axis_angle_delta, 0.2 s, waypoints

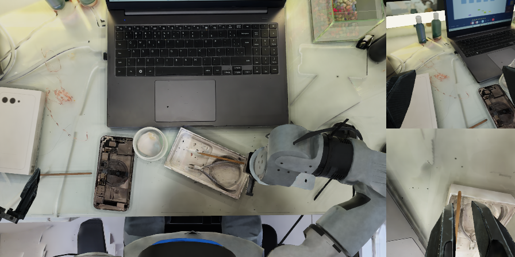R 164 -118 47, 0 6 -100, -98 21 2, 15. L 166 283 188, 89 -37 -28, -37 -93 4, 82. Camera 161 6 862, 9 -1 -100, 0 -100 1

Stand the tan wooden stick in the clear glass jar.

right position: 0.2 0.0 -0.6; rotation: -0.14 -0.83 0.53 0.5; gripper: 1.6
left position: 0.0 0.0 0.0; rotation: 0.96 -0.02 -0.27 0.1
